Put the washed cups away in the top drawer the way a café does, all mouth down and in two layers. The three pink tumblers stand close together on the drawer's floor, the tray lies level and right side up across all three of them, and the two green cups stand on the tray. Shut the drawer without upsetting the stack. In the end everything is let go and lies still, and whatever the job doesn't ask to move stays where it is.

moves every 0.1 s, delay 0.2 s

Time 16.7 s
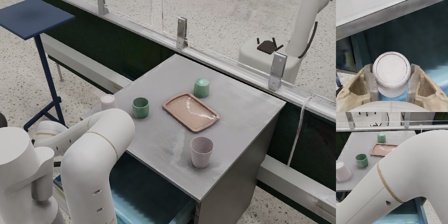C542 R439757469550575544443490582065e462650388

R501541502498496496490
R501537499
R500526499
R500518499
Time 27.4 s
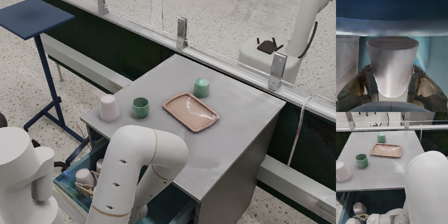C542 R417777457424514563564499577065e490676411

R504508495
R502505496499500499514
R501505497499500499513
R500504498499500499508
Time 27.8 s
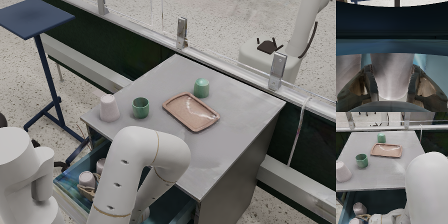C542 R419779456424515564564499577067e491677411

R499503498
R499502498
R499502497
R499501498
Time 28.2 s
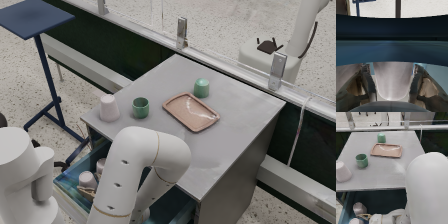C542 R419780456425515564565499576077e492677411

hold
hold
hold
hold
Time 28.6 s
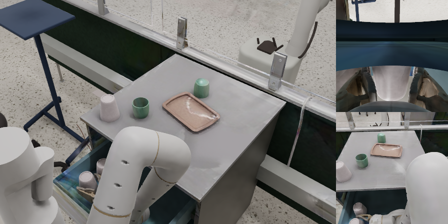C542 R419780455425516564564499577077e491676410

R500488500
R500475500
R501462500
R501456500
R504451500502498499507
R506449499503497499507
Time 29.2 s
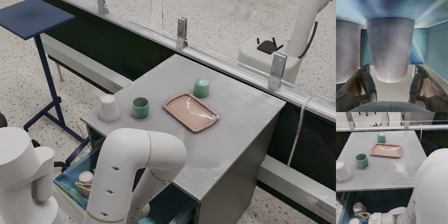C542 R419770455425516564565501576077e486667399

R510448498503497498509e473469435
R511447497502497498506e474475433
R515442502502499498509
R513439503502498498507
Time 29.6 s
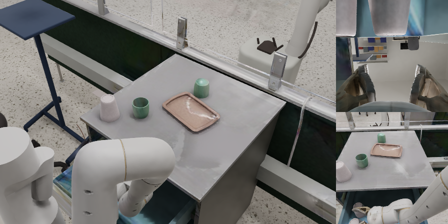C542 R421754453422517560561502579085e476654380

R515441510500498496510
R517445517497499494507
R517454525495501492510
R517464530493502491507
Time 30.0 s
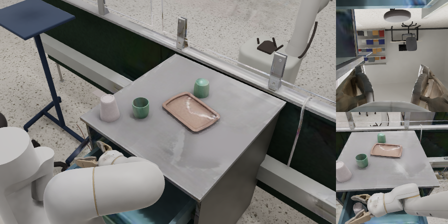C542 R427732454421521557559503581097e467648354

R517471533492503490510
R518473534492504489507
R519472533494506489500
R521472533495507489500
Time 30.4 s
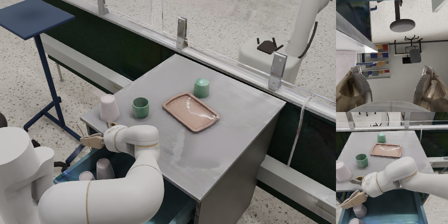C542 R434718465426538555562506578109e466649346

R520473533495508488500
R520473534495509488500
R513477534494509490500
R508482534493510492500
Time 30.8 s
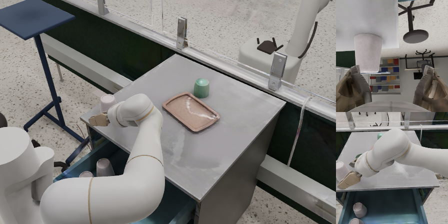C542 R443708478440555558571502571112e466648348

R502489529492508494500
R498493524493507495500
R497498513496503497500
R496500504
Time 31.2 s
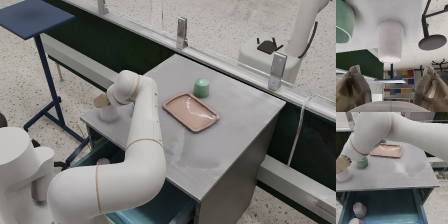C542 R448699491457568560581499559112e468648355

hold
hold
hold
hold
hold
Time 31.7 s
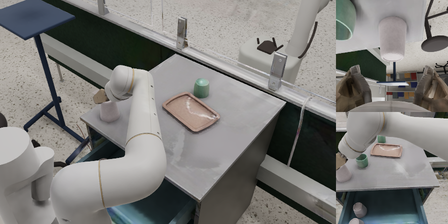C542 R447699495461570559583499556112e469648359

hold
hold
R498511504
R495523507
R491534511
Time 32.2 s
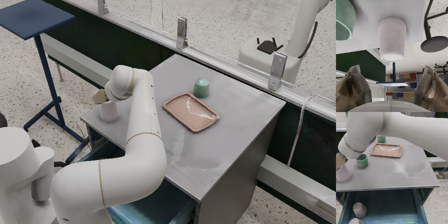C542 R447699495461571559583499556112e469648360

R490538513499500501500
R491531510
R493523507
R496511504500500500460
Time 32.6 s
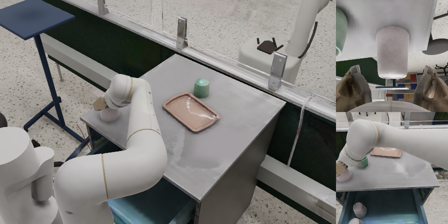C542 R444712499460571558583500556112e470648364

R498504502500500500460
R499500501500500500460
R499500501500500500460
R499500501501500500460
